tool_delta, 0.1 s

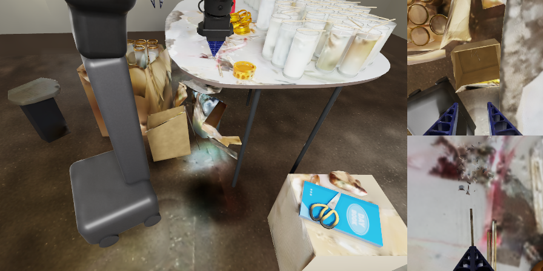R 55 337 801, -2 96 28, 100 -1 10, 1. L -233 310 1321, -1 99 14, 100 0 6, 30. Camera 387, 3 69 72, 100 -5 0

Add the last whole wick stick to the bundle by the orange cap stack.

R459513507500500504499 L500500500500500500499
